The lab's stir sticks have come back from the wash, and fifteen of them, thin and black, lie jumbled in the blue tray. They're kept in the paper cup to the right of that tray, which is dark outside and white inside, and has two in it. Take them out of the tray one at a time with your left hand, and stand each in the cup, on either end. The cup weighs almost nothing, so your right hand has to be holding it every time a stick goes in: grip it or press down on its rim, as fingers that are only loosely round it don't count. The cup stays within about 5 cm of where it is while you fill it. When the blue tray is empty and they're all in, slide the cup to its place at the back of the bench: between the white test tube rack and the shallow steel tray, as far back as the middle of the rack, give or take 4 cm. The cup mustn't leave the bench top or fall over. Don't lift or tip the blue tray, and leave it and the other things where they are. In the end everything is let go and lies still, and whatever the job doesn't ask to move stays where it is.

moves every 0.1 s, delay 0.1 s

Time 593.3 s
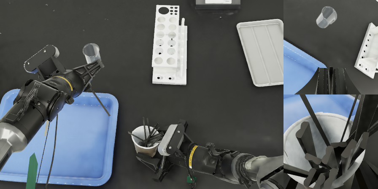C561 R493707330418541540545501589054 L459672359514572568586457528003

L539470501522522506500
L540469500523522505500
L541469498523522505500
L542470496523522505500
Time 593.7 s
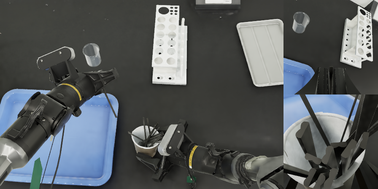C561 R493707330418541540545501589054 L467666356523562575591459506003

L544471494523523505500
L545472492523523504500
L545473489524523504500
L545475487524523502500
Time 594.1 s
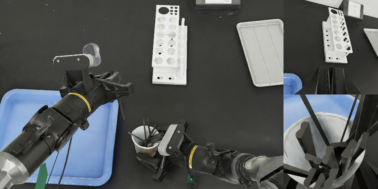C561 R493707330418541540545501589054 L478661352536551578592467479003

L546478485523523502500
L548480485522523503500
L549486482522524504500
L549491480521524504500
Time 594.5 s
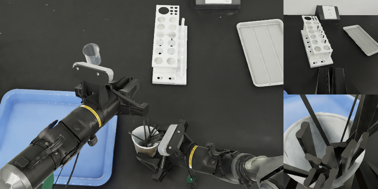C561 R493707330418541540545501589054 L490657345551540576586481452003

L543503479520523505500
L538512480519523506500
L526524485514517503500
L517531489510512499500
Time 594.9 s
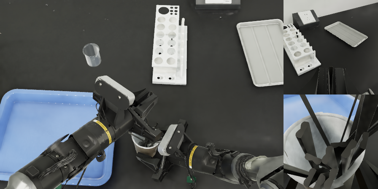C561 R493707330418541540545501589054 L497661339562535570576496435003

L512530493508508497500
L509524496507505495500
L507516498506503494500
L506511499506502493500
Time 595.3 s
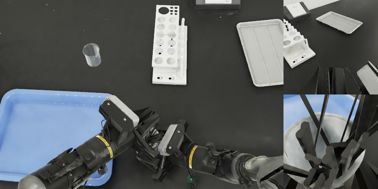C561 R493707330418541540545501589054 L498676335566536566570501429003

L506507500506502493500
L507502502506502493500
L507499502506501493500
L506498503505501493500
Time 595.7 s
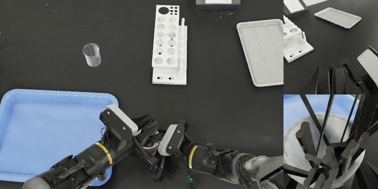C561 R493707330418541540545501589054 L498680334567536565569501428003

L505498503505501493500
L505499502505501493500
L505499502506501493500
L505498503506501494500
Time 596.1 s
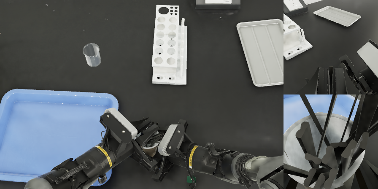C561 R493707330418541540545501589054 L498683333568536565569500428003

L505495504506500494500
L506492504506500494500
L506490505505500493500
L506490505505500493500
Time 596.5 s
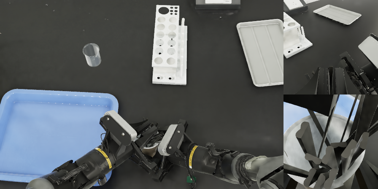C561 R493707330418541540545501589054 L497684333567535565569501428003

L506490504505501493500
L506490504505501493500
L505489504505500494500
L504490503505500495500
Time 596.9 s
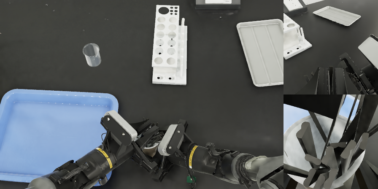C561 R493707330418541540545501589054 L498684333568534565569500428003

L503491502504500496500
L503493501503501498500
L502495500
L501497500
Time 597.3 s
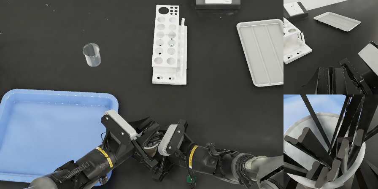C561 R493707330418541540545501589054 L498683334569530566569499428003

L501497500
L501498500
hold
hold
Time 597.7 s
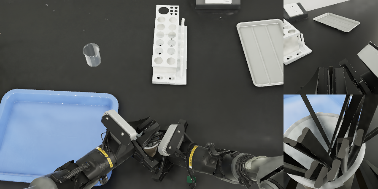C561 R493707330418541540545501589054 L499683334569529566569500428003

hold
hold
L500499500500500499514
L500499500500500499510
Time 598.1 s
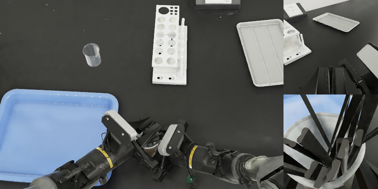C561 R493707330418541540545501589054 L499683334569529566569500427006

hold
hold
hold
hold
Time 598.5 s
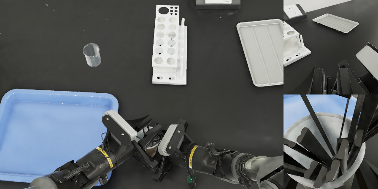C561 R493707330418541540545501589054 L499682333570528566569500427013

L498497498500500499500
L495494495501499499500
L491487491503499498500
L487482488504499497500
L482475484505498496500
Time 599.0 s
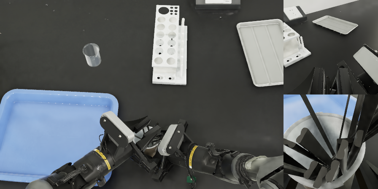C561 R493707330418541540545501589054 L498680332570526566568500427013

L479470482506498495500
L477467481508498495500
L478467482508497494500
L482472484507498495500
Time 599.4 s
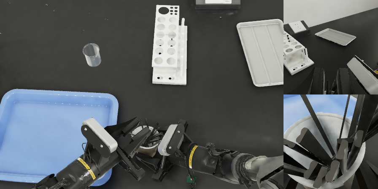C561 R493707330418541540545501589054 L491667325571514569570502428013

L485476488506498496500
L489488494503498498500
L493499498
L496506501
